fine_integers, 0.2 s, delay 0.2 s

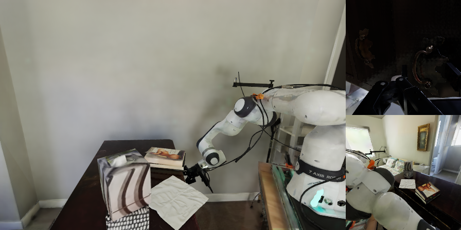R 584 -268 -228, 75 38 -54, 47 27 84, 57. Camera 294 672 513, 34 -90 -27, -93 -36 4
58357,-26768,-22763,12227,20486,10968,5680

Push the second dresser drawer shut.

60583,-24322,-22529,12290,20364,11305,5719
